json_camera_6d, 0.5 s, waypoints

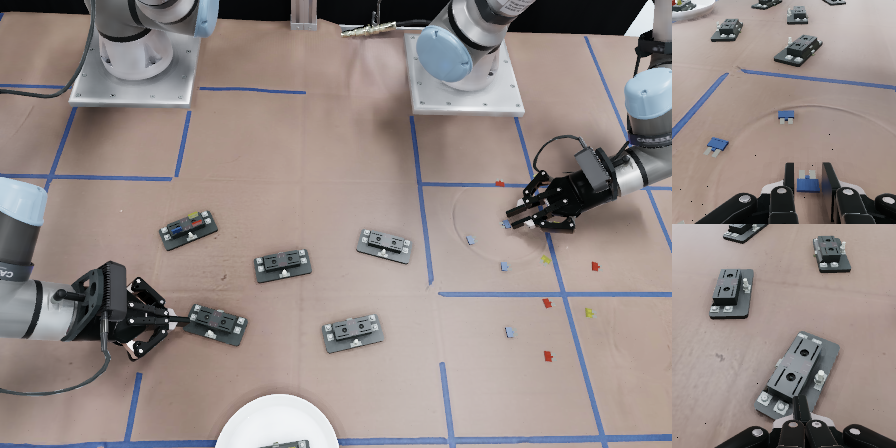R -249 156 774, 68 22 70, 22 85 -47, 0. L 344 -11 926, -87 40 29, -23 -85 48, 22. Camera 798, 6 -50 -86
{"right": {"position": [-0.249, 0.156, 0.774], "rotation": [0.702, -0.475, -0.531, 0.219, 0.853, -0.473], "gripper": 0.000}, "left": {"position": [0.344, -0.011, 0.926], "rotation": [-0.440, -0.345, -0.829, -0.229, -0.849, 0.475], "gripper": 0.022}}

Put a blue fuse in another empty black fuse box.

{"right": {"position": [-0.250, 0.161, 0.783], "rotation": [0.704, -0.475, -0.528, 0.218, 0.852, -0.476], "gripper": 0.000}, "left": {"position": [0.344, -0.009, 0.929], "rotation": [-0.440, -0.348, -0.828, -0.223, -0.851, 0.476], "gripper": 0.022}}
